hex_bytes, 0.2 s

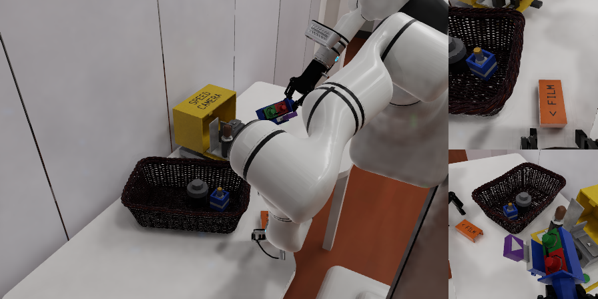R 185 545 979, -57 77 -30, -55 -9 83, 28. L 109 696 623, 1 81 59, 100 1 -3, 56. Camera 731, 0 58 81, 100 0 0

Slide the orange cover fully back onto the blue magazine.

800800800800800800FFF8178048488028047F719B
